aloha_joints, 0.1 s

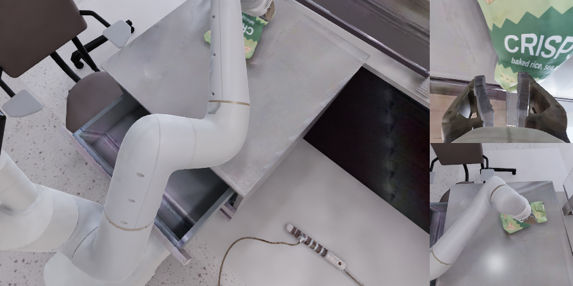R joints 7 40 54 33 -51 84 -158, 813 6 76, 55 7 -83, -19 98 -4, 47. Camera 230 -327 676, 27 24 -93, 67 -74 0
[0.130, 0.696, 0.942, 0.572, -0.891, 1.473, -2.754, 0.26]

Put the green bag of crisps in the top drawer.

[0.145, 0.648, 0.959, 0.666, -0.926, 1.500, -2.688, 0.48]
